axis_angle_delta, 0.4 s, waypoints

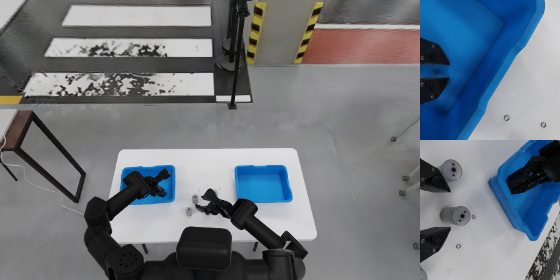R 426 27 86, 44 60 -67, 81 -59 0, 51. L 509 248 26, 20 -28 -94, -81 -58 0, 19. Camera -91 -1 1458, 56 -2 -83, -1 -100 1

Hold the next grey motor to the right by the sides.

right position: 1.3 -0.8 -0.1; rotation: -0.59 0.39 0.71 3.3; gripper: 5.1
left position: 0.2 0.0 0.2; rotation: -0.05 -0.92 0.40 0.3; gripper: 2.0
